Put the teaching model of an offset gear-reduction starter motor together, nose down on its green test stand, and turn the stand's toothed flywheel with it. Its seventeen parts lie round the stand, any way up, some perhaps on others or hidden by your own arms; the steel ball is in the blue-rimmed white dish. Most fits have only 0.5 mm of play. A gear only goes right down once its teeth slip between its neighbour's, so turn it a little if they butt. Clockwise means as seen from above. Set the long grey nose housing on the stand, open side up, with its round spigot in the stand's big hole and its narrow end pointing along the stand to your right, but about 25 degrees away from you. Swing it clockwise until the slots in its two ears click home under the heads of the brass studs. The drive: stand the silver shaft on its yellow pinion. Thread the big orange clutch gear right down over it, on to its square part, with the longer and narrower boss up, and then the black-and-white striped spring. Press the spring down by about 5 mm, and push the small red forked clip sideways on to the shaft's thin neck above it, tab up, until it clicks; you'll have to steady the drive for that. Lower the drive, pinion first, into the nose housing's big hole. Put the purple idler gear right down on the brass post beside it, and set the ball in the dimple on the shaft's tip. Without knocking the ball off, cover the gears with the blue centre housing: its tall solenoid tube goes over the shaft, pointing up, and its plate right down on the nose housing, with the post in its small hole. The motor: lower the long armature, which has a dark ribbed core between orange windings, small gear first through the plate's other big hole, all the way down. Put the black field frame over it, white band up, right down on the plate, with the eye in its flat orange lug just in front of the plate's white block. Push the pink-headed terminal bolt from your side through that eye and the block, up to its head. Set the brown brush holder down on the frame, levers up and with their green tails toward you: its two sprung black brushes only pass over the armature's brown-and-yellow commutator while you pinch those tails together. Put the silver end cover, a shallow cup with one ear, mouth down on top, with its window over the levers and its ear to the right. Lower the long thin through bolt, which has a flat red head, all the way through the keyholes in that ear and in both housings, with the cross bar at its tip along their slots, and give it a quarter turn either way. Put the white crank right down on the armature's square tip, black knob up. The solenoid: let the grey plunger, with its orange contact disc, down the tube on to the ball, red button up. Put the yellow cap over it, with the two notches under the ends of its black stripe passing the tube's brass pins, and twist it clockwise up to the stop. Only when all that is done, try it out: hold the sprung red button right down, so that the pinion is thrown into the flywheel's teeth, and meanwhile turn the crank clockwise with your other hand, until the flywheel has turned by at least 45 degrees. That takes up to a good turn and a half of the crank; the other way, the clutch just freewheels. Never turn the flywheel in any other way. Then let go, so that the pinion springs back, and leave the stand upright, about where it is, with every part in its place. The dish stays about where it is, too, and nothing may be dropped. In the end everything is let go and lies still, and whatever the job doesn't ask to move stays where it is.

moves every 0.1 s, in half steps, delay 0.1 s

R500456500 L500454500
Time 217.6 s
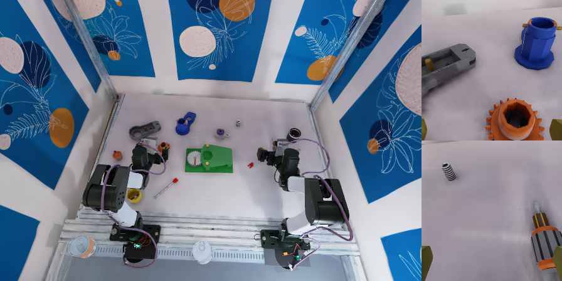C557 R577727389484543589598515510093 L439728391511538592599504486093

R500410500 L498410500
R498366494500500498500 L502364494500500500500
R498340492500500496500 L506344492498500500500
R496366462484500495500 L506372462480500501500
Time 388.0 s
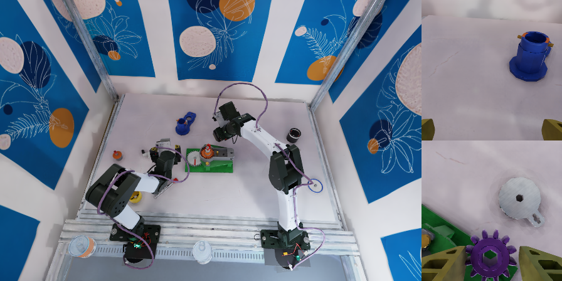C557 R517719401474588539582499557038 L452724387486534593599501514081

R477436427506456504490
R479444431506460506490
R481450429506460506490
R479446443508468508490
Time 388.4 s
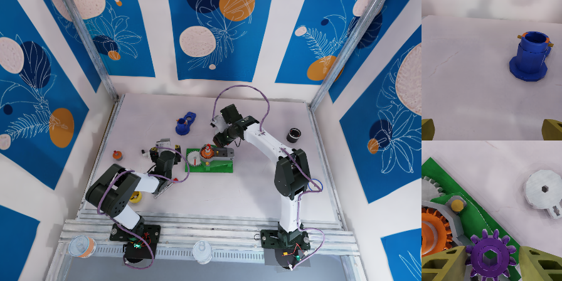C557 R515716390467589532569500573038 L452724387486534593599501514081

R480452453508472508490
R480460459508476508490
R480466465508480506490
R481464471508482508490
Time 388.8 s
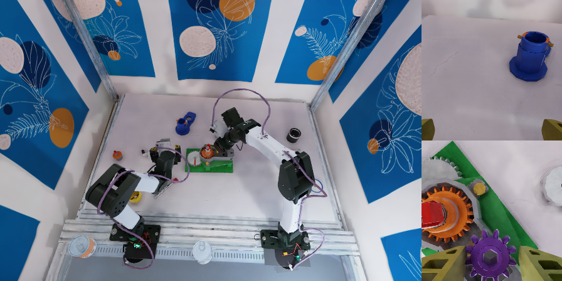C557 R515717385464589528562500578038 L452724387486534593599501514081

R479458477510482510490
R479456479513484511490
R477456481513484511490
R477454485513486511490
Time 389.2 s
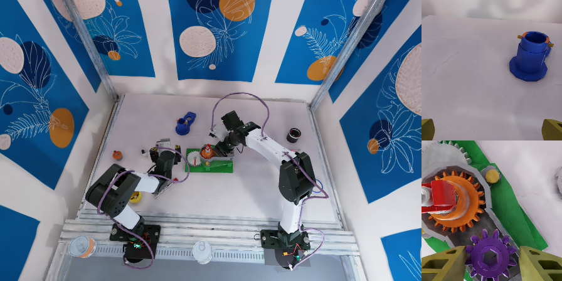C557 R515719382464590524558501582038 L452724387486534593599501514081

R476450491515488511490
R476448493515490511490
R478446495513492511490
R478444495513492511490
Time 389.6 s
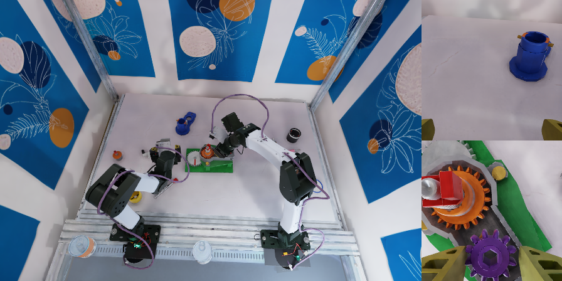C557 R515720381463590524555501583038 L452724387486534593599501514081

R480446495513494511490
R482450497510494510490
R486466501508496508490
R492486504
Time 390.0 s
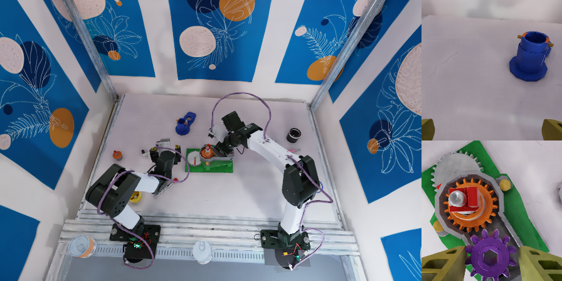C557 R513714380459587527553499585038 L452724387486534593599501514081

R496496506
R496496506
R498498504
R498498504
R498498504
R498498504
hold
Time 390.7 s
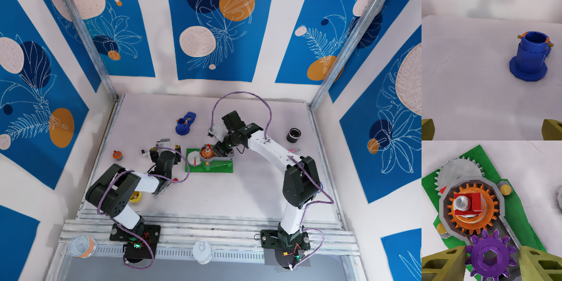C557 R512713380457586527553499585038 L452724387486534593599501514081

hold
R500504500
R500504500
R500506500
R500504500
R500504500
R500504500
R502504500
R502506500
R500504500
R504518500498498496490
R506526502
R508534502500496496490
R510538502500494494490
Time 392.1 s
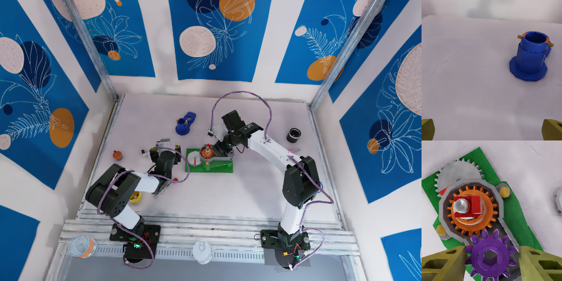C557 R512713380457586528552498585038 L452724387486534593599501514081

R512540499498496494490
R514546495496498494490
R514550495494498494490
R514552495494500494490
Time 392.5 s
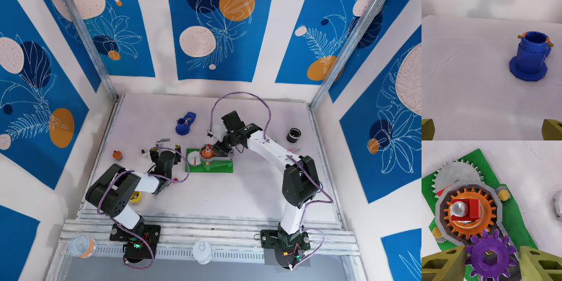C557 R512714381457585529550497587038 L452724387486534593599501514081

R514548495494500496490
R514542493494500496490
R512536493496500496490
R510530494496500496490
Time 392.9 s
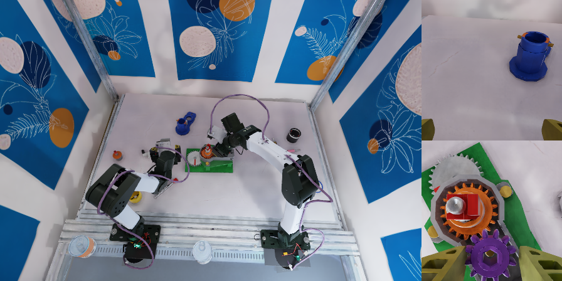C557 R512717381457586528550497587038 L452724387486534593599501514081

R512530493494500496490
R514530495494500496490
R514530493494500496490
R510526492494500496490
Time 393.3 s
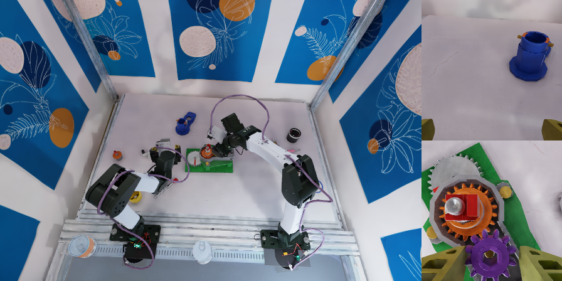C557 R512719381457586528549497587038 L452724387486534593599501514081

R508518496
R504506500
R504502502
R504500502
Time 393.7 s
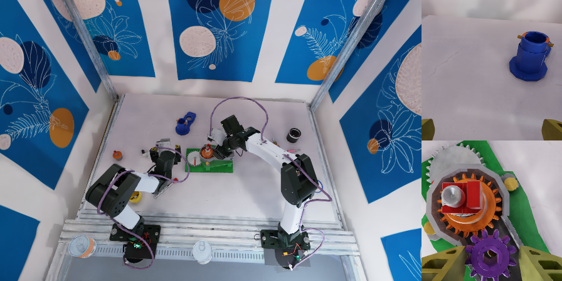C557 R513721380458587526549498587038 L452724387486534593599501514081

R504500502
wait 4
R502506500
R502512500500502498490
R502512500
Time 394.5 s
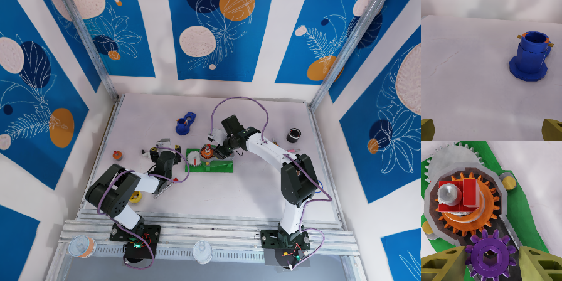C557 R513721380458587526549498587038 L452724387486534593599501514081

R500516502
R502518502
R502518502
R502512500
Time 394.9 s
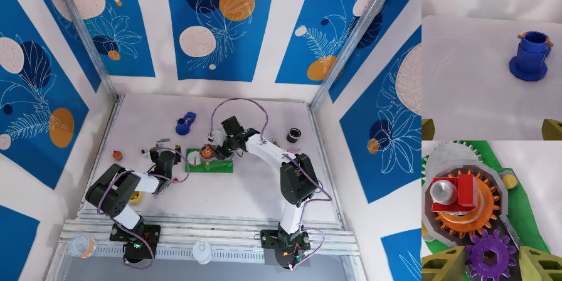C557 R513723380458587526549498587038 L452724387486534593599501514081

R502506500
hold
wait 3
R502502498
R502500498500500500514
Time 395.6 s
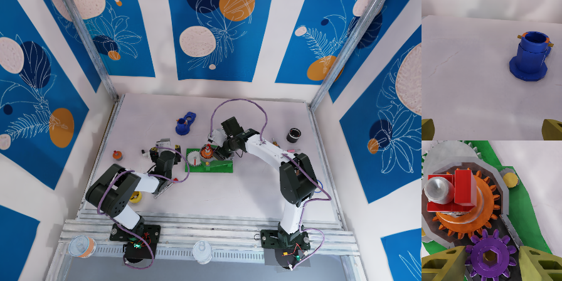C557 R513724380458587526549498587038 L452724387486534593599501514081

R502500498500500500514
R500498500500500500511
R500496502
R500496502
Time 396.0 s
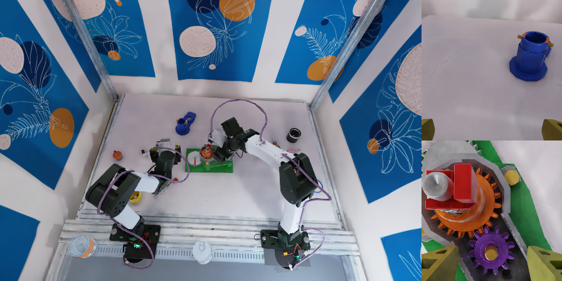C557 R513724380458587526549498587051 L452724387486534593599501514081

R500496502
R500496502
R500496502
R500496502
R500496502
R500496500
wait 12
R510486490498500498500
R521474481496498496500
R541456474496506496500
R557436473498512498500
R573438475500524500500
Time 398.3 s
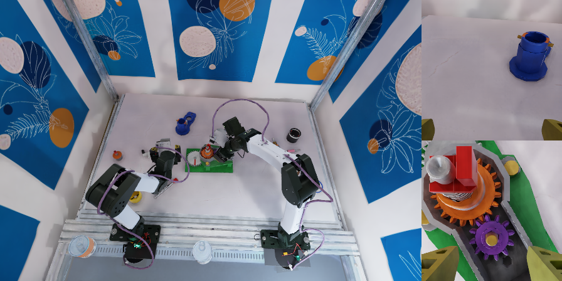C557 R517720378459588526551498586051 L452724387486534593599501514081

R589460472498534500500
R577492470492532498500
R577510468488534497494
R577514466488536497494
